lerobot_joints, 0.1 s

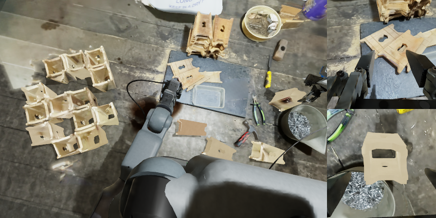R joints -8 37 -40 59 -4 -23 -67, 519 -459 192, 4 -1 -100, 94 -33 4, 101. L joints 91 -70 -25 -115 -19 29 -5, 421 209 221, 80 -12 -59, -14 -99 2, 45. Camera 86 226 1069, 21 2 -98, 21 -98 3
{"right_j1.pos": -8.0, "right_j2.pos": 37.4, "right_j3.pos": -40.0, "right_j4.pos": 59.5, "right_j5.pos": -4.1, "right_j6.pos": -22.9, "right_j7.pos": -67.2, "right_grip.pos": 99, "left_j1.pos": 91.2, "left_j2.pos": -70.1, "left_j3.pos": -24.8, "left_j4.pos": -114.7, "left_j5.pos": -18.6, "left_j6.pos": 28.7, "left_j7.pos": -5.2, "left_grip.pos": 44}

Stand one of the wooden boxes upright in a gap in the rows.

{"right_j1.pos": -9.8, "right_j2.pos": 40.3, "right_j3.pos": -40.2, "right_j4.pos": 54.7, "right_j5.pos": -3.8, "right_j6.pos": -20.7, "right_j7.pos": -64.9, "right_grip.pos": 100, "left_j1.pos": 91.2, "left_j2.pos": -70.1, "left_j3.pos": -24.8, "left_j4.pos": -114.7, "left_j5.pos": -18.6, "left_j6.pos": 28.7, "left_j7.pos": -5.2, "left_grip.pos": 44}
